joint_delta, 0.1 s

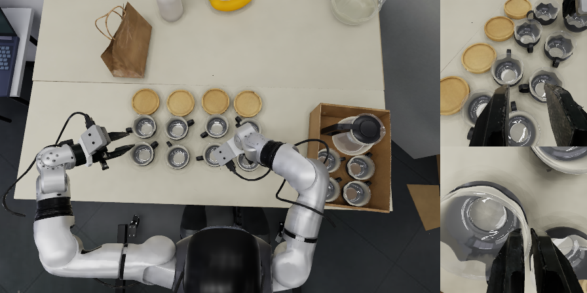R joints -111 -32 116 8 40 22 53, 288 -52 58, -2 -1 -100, 83 55 -3, 4. L joints -53 106 -54 15 -74 2 -74, 274 248 212, 41 -72 -56, -87 -49 1, 26. Camera 142 1 896, 18 2 -98, 3 -100 -1

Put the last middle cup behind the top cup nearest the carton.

R494500498502498501499496 L500500500500500500500501
